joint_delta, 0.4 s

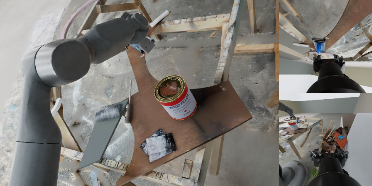R joints -124 38 109 93 42 -22 -74, 301 -564 144, 70 39 -59, 48 -88 -1, 101. L joints 126 76 -27 -54 -34 14 41, 698 576 99, 30 74 -60, -95 30 -11, 71. Camera 207 -182 706, 30 63 -71, 47 -75 -46

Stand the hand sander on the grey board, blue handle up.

L563489472598575463484497
